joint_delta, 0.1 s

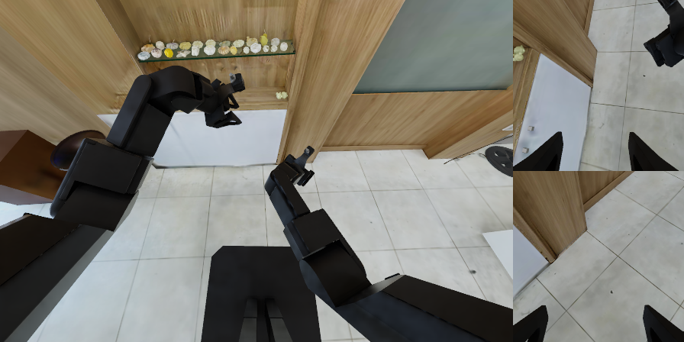R joints -13 -10 21 -67 -14 -67 21, 560 -158 129, 54 -52 -66, -70 -71 -2, 73. L joints 38 -24 -26 90 40 -55 -66, 597 88 377, 36 -59 -72, -93 -18 -31, 49. Torso joints 20. Base. Camera 218 25 716, 49 1 -87, 1 -100 0

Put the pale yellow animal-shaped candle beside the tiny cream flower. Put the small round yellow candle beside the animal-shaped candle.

R491515520504484492493501 L500505499496494500504499 B500500500
